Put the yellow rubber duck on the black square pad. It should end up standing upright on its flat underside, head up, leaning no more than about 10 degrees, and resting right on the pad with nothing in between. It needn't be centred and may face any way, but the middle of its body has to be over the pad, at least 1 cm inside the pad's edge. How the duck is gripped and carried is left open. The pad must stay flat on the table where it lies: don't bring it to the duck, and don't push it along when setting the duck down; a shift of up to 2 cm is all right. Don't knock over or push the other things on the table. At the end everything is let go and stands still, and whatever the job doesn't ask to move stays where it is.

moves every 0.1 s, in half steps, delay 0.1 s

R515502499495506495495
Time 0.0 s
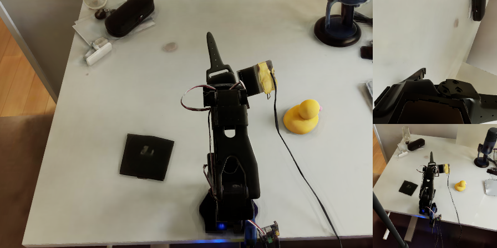C555 R504630363499570572522570432113

R531500498490510492495
R547502498484514486492
R558504496481516486494
R564510495476518487491
R564512495476516489494
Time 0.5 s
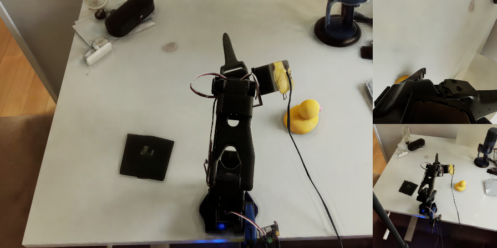C555 R517633363515581557518554418102

R567516494473516492491
R569518494473514494494
R542510497484508497500
R542512497486504499494
R558518496478506499494
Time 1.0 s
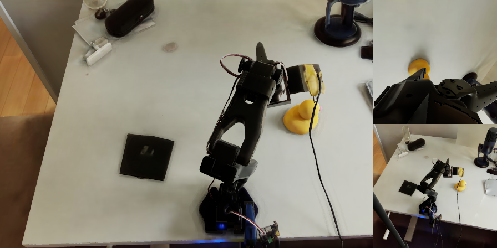C555 R531639361522591536510535407092

R550516496482504500500
R546514497485500501494
R549518498483500503495
R546518496485502505500
R537510498489500502500
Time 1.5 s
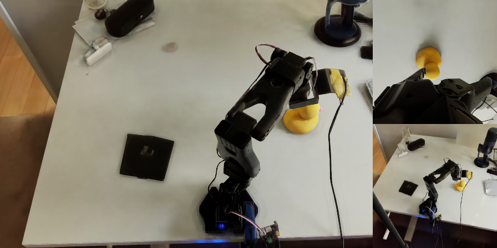C555 R542644361519596522507521402085

R529510498491498502494
R523508499494498501494
R519508498496498501500
R516504499496498501500
R515504499
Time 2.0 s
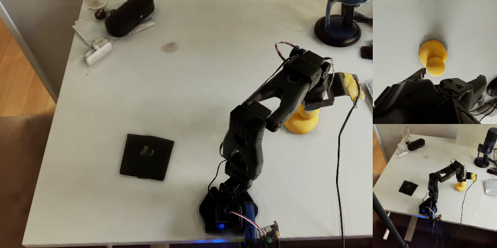C555 R547647360516597516506515401080

R515504499498498500500
R516504499498498500500
R510496500498498500495
R506490499500498500495
R504492501
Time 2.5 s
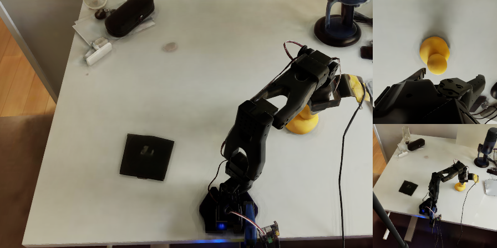C555 R550648360515598514506513401076

R502496500
R502496498
R502496498
R502496498
R502496498
R502496498
R502496500
R502496498
R502496498
R502496500
R502496500
hold
R502496498
R502496498
R502496498
R502496500
R504496499
hold
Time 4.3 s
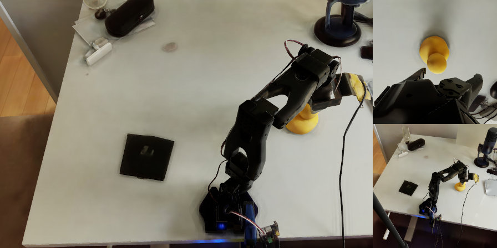C555 R550648360515598514507513401075

hold
hold
hold
hold
hold
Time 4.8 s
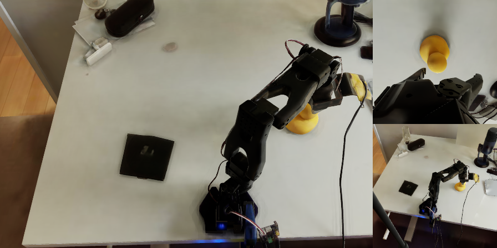C555 R550647360515598514507513401075

hold
R500514500492496507500
R500528498485492513500
R500538498482492517500
R500536500484492517500
R499530506489492512488
R499522512495492505488
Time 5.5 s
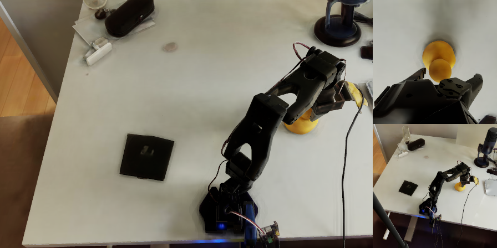C555 R550655360503600501513501401072

R497512516498492502471
R496508518500492502477
R497504514500494500460
R496502509500496500460
R494498507500496500464
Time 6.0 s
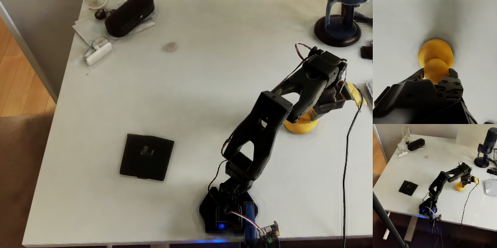C555 R551657362502600501516501401029

R495496503500498502471
R495484503500498500471
R497474503503498497471
R499464504508498493490
R499454506510498490490
